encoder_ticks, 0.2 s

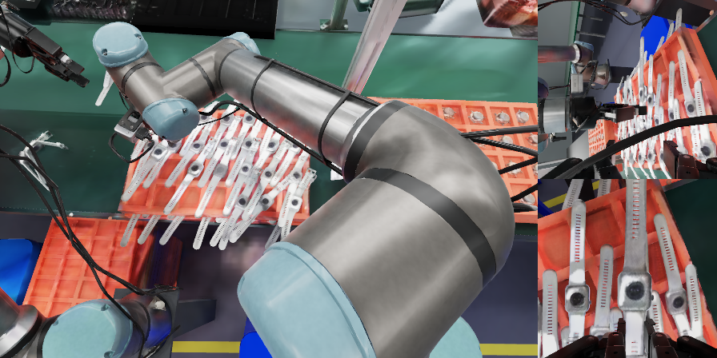R joints 130 -60 82 -118 -87 66, 441 265 136, 5 11 -99, 42 90 12, 21. L joints 109 -50 56 -41 -131 66, 537 443 255, -38 -82 -43, 19 39 -90, 53. Camera 72 -6 755, 39 1 -92, 2 -100 0
3531,1367,2976,706,1059,2798,21,3285,1480,2686,1582,563,2798,53

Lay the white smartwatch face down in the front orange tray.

3540,1387,2941,761,1038,2806,0,3288,1476,2686,1572,572,2788,52
